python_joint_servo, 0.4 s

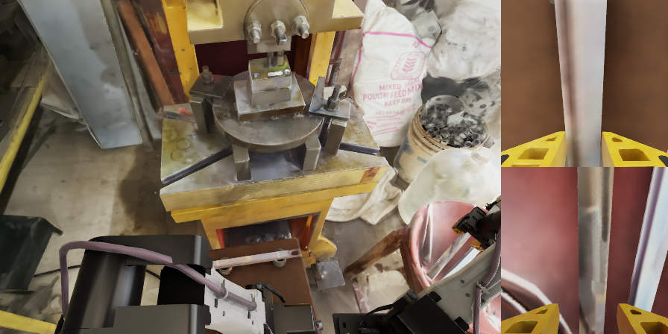R joints -55 141 81 -25 -6 -5, 254 -607 563, 14 0 -99, -76 -64 -11, 36. L joints -87 119 49 -21 0 -5, 15 -14 601, 0 0 -100, -99 -13 0, 21. Camera -59 -19 1347, 58 2 -81, 0 -100 -2
right.servo_j([-0.966, 2.464, 1.410, -0.437, -0.110, -0.084])
right.gripper.move(0.036)
left.servo_j([-1.525, 2.079, 0.864, -0.364, 0.005, -0.083])
left.gripper.move(0.021)

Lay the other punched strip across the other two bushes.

left.servo_j([-1.524, 2.085, 0.867, -0.357, 0.006, -0.083])
left.gripper.move(0.040)
